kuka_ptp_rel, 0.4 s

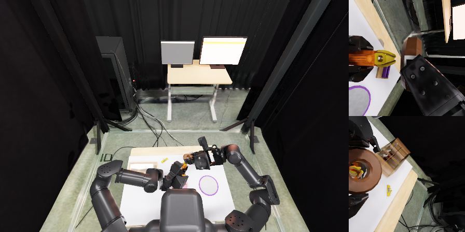R joints -46 -52 31 -112 -114 69 -17, 436 -88 287, 28 74 -61, 69 -60 -40, 78. L joints -88 37 -117 -129 92 -5 50, 416 -69 201, 69 -59 -43, -65 -76 -1, 26. Camera -42 38 1211, 68 -4 -73, -3 -100 2

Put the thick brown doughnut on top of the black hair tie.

R: PTP_REL {A1 -0.11, A2 0.97, A3 0.48, A4 1.13, A5 0.37, A6 -0.19, A7 0.68}
R: GRIP(67.1)
L: GRIP(24.7)
